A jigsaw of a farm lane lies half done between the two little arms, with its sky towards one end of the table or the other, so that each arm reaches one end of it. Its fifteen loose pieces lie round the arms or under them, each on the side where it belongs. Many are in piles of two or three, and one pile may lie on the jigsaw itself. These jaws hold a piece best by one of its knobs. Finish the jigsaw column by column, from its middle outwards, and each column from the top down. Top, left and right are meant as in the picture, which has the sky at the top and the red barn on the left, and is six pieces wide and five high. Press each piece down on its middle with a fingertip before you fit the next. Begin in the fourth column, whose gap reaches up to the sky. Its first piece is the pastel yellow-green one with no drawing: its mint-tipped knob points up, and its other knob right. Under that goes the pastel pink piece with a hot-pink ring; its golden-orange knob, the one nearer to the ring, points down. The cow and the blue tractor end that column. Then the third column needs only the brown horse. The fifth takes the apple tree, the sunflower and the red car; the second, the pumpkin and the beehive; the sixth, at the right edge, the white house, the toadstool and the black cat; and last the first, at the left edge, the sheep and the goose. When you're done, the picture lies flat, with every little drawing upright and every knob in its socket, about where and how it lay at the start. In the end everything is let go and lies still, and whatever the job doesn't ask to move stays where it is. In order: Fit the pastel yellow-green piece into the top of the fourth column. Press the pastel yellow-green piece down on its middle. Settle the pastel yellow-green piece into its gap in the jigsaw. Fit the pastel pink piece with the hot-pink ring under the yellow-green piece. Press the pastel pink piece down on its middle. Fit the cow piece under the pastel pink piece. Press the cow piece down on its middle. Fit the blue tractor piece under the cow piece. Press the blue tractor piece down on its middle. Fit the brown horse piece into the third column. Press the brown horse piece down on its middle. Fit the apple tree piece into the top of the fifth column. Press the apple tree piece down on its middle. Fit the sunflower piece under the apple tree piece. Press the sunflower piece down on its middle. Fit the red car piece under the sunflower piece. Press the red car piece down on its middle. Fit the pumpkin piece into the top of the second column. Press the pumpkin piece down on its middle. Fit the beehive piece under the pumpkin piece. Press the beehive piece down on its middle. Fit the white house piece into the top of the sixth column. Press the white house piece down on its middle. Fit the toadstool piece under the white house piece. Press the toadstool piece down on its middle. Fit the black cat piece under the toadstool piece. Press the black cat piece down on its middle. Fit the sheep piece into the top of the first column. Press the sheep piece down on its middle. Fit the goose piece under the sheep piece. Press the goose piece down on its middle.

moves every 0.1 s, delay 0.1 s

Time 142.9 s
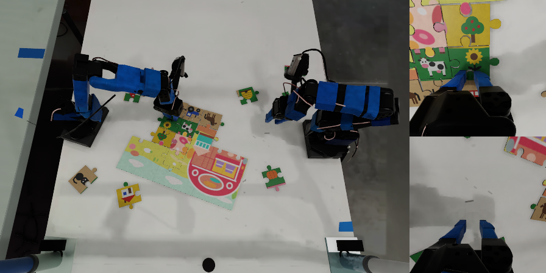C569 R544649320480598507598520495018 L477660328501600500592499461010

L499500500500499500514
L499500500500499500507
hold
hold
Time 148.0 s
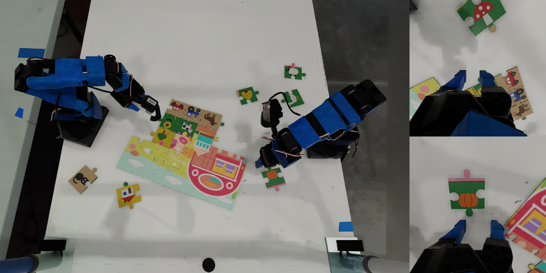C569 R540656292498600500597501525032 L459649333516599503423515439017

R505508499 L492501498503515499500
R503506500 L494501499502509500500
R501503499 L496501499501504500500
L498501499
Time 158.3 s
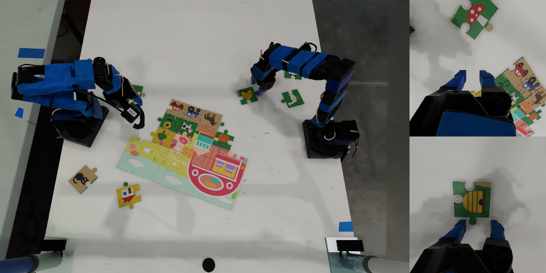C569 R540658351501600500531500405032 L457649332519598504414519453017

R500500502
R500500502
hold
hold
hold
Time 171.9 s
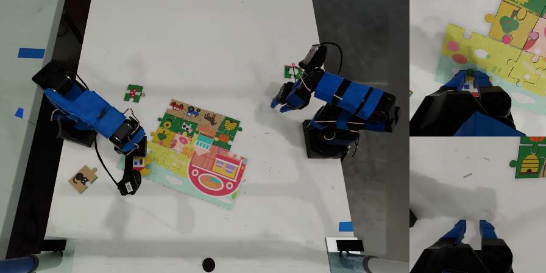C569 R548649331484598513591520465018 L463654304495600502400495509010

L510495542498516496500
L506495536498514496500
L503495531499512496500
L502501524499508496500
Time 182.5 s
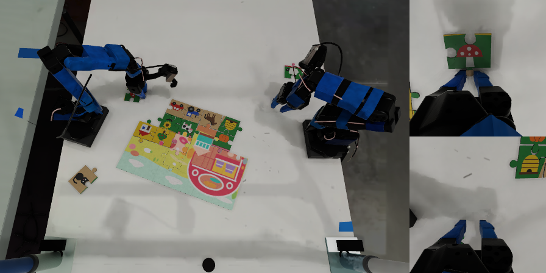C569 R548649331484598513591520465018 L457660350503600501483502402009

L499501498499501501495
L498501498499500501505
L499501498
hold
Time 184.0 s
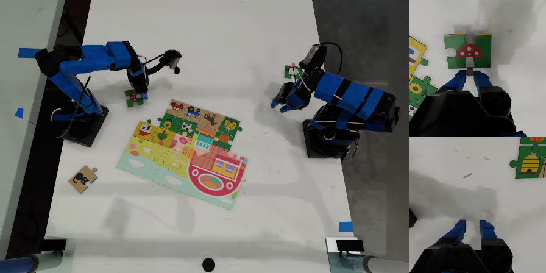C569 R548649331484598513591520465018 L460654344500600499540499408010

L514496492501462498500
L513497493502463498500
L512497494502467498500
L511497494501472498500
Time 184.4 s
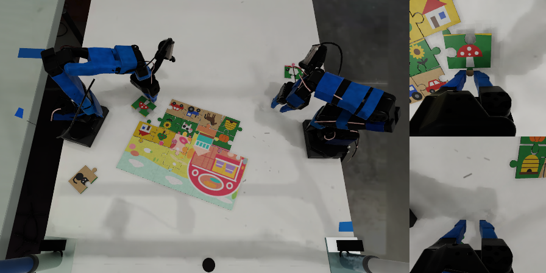C569 R548649331484598513591520465018 L463654340499600499583501444010

L508503493501480497500
L506509492501487497500
L505510494501495498500
L504508496
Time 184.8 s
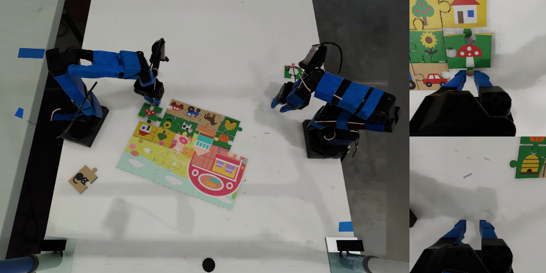C569 R548649331484598513591520465018 L464657337499600500593501463010

L504503499501502497500
L504499500501501497500
L506497501501501497500
L506497501501501497500
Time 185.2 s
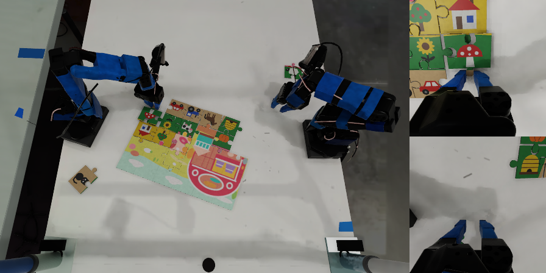C569 R548649331484598513591520465018 L464659337498600499593502463010

L506497501501501497500
L506497501501501497500
L505497501
L503498501
L502499500
hold
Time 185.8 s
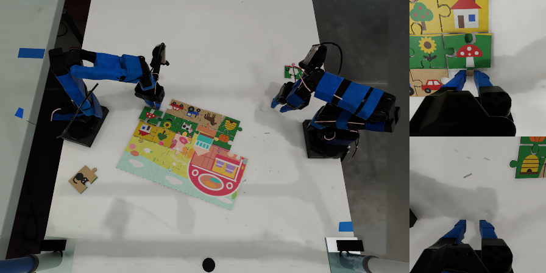C569 R548649331484598513591520465018 L464658337499600500593501463010

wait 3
L499502500
L499504499
L499505499
L499505499
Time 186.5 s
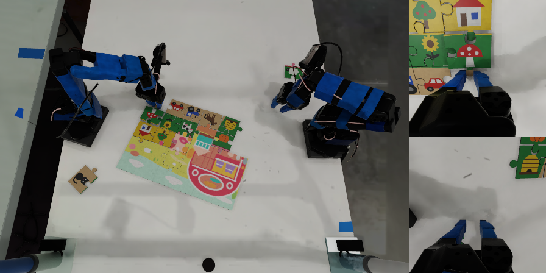C569 R548649331484598513591520465018 L466659337502600501593498462010

L498504499
L498502499
L498502500
L498502500
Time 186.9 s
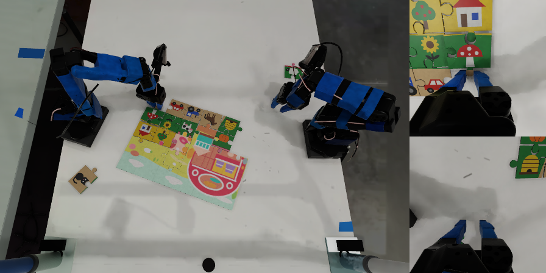C569 R548649331484598513591520465018 L465659337502600501592499462010

hold
hold
hold
L500500500500499500514
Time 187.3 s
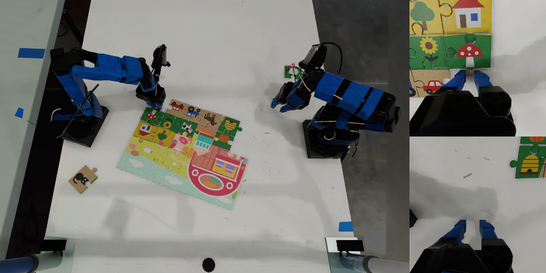C569 R548649331484598513591520465018 L465660336501600500592499462010

L499500500500499500507
hold
hold
hold
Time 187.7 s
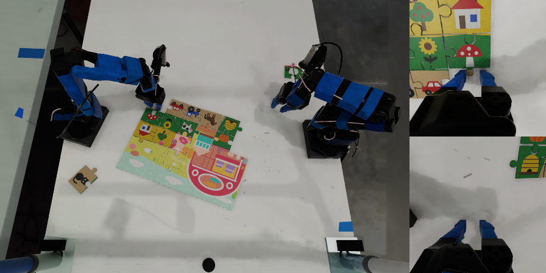C569 R548649331484598513591520465018 L465660336501600500593500462017

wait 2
L503497500500501499500
L505494499500502500500
L502491496499504502500
L499489494499505504500
L493493489497506510500
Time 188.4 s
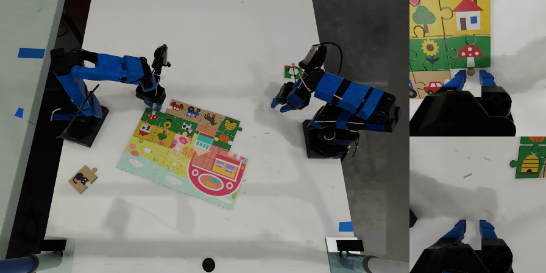C569 R548649331484598513591520465018 L464658335496600499592503460017

L491497485497508513500
L492503488497507511500
L494506493498506507500
L495507496499504503500
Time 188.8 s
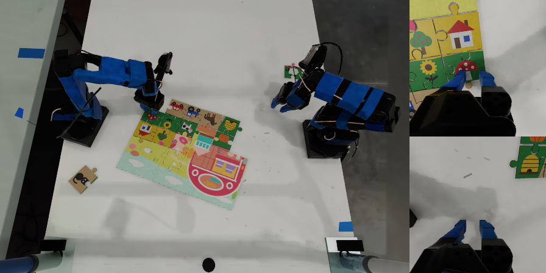C569 R548649331484598513591520465018 L461658331483598497587514452017

L493509497
L493508498
L494506499
L495505499
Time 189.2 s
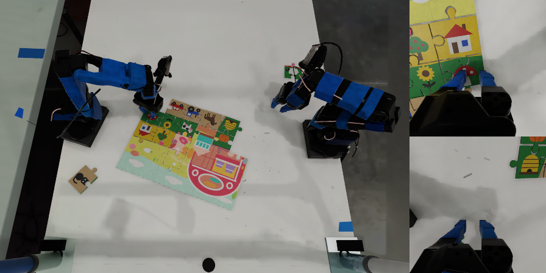C569 R548649331484598513591520465018 L461659331485599497587512452017

L495504499
L502492500
L509481501
L507485501
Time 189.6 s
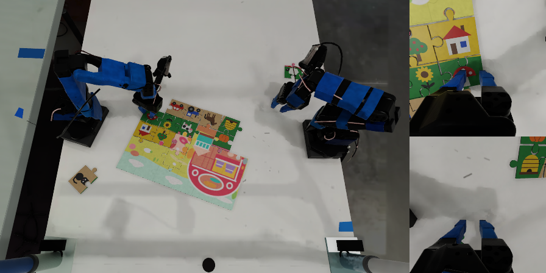C569 R548649331484598513591520465018 L461656331481598496586515452017

L504495500
hold
hold
L501494498500504500516
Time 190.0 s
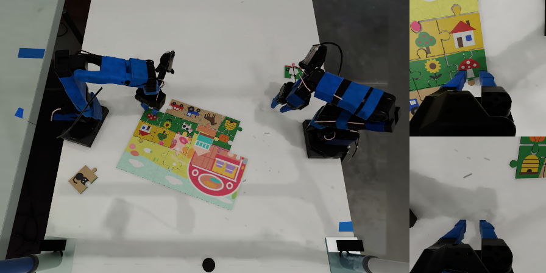C569 R548649331484598513591520465018 L463655331483599497587513452017

L503489496499507500516
L503493488498519499511
L504498481497530496500
L501500474496540497500
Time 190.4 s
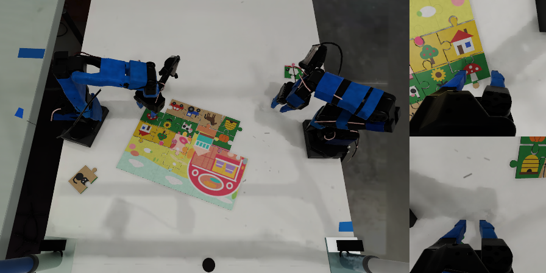C569 R548649331484598513591520465018 L463653326482598499571512431032

L500500471496546497500
L497499469495549496500
L494499469495550497500
L491500469495551498500
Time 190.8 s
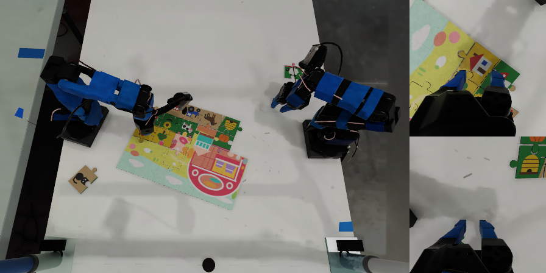C569 R548649331484598513591520465018 L461653314486599504509505401032

L489500470495550498500
L485500473495550498500
L483499474495550498500
L481500476496550499500
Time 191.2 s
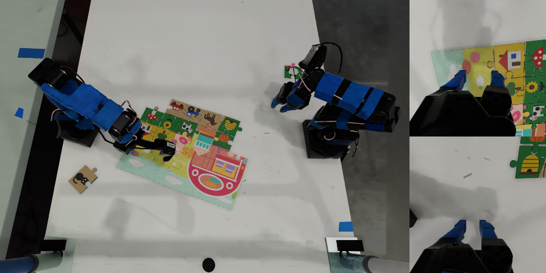C569 R548649331484598513591520465018 L454653303491599506439499420032

L480500477496550499500
L478499479496550499500
L476499481496550499500
L475500484496550499500
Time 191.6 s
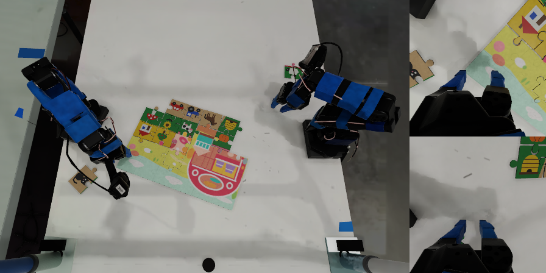C569 R548649331484598513591520465018 L445653295496600505402497483032

L474500487496549499500
L476500490496544499500
L478500492497539499500
L482507495498530500500
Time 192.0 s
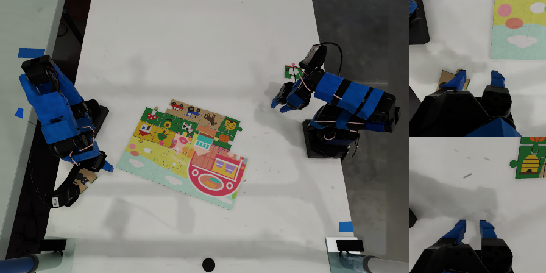C569 R548649331484598513591520465018 L436653291499600502411498546032

L485514497498524500500
L491514500500514500500
L495512501501505500500
L498506501
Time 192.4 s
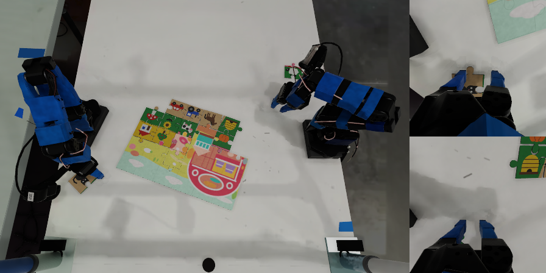C569 R548649331484598513591520465018 L432658289499600499423500564032

L499502501
hold
hold
L499503501500502500495
L498506501500503500495
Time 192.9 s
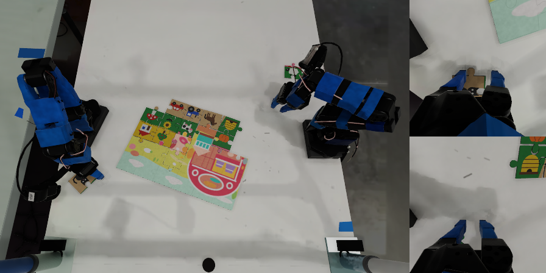C569 R548649331484598513591520465018 L432658289499600499424500565031

L498507502501503500489
L499507502501501500489
L500503500499501500489
L499502502500501500489
